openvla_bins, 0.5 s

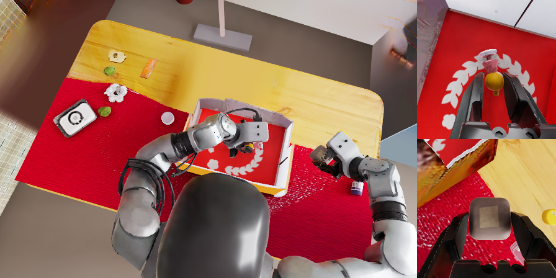R 316 48 748, -38 -18 91, 77 -60 20, 52. L 120 22 771, 58 32 75, -5 93 -36, 22. Camera 787, -1 -31 -95

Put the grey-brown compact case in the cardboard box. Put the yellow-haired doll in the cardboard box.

128 128 128 128 128 128 33 135 136 145 129 128 129 0
